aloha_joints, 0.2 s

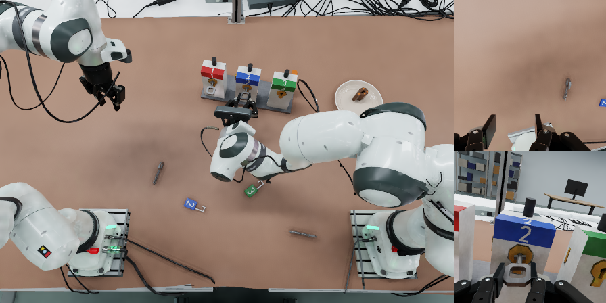R joints 62 42 6 -102 -93 101 132, 483 -18 132, 95 -24 -22, -20 -96 18, 35. L joints -41 -11 25 -129 5 99 2, 380 426 266, -30 10 -95, -36 -93 1, 52. Camera -43 32 1043, 32 2 -95, 0 -100 -2
[-0.708, -0.192, 0.435, -2.256, 0.083, 1.731, 0.028, 0.59, 1.075, 0.728, 0.108, -1.777, -1.624, 1.771, 2.307, 0.39]

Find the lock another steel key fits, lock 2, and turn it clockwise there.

[-0.708, -0.192, 0.435, -2.256, 0.083, 1.731, 0.028, 0.59, 1.053, 0.695, 0.105, -1.827, -1.682, 1.830, 2.544, 0.00]
